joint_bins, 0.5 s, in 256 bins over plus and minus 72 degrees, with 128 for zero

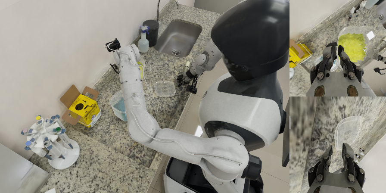R joints 72 -37 -113 -134 -84 6 12, 318 -289 41, 49 31 -82, 70 43 58, 30. L joints -3 -84 -29 -62 17 15 -71, 595 -70 283, 45 -43 -78, -59 -80 10, 2. Camera 144 532 996, 27 -53 -80, -89 -46 0

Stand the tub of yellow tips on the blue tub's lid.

128 128 128 128 128 128 128 64 131 137 127 118 127 129 126 0
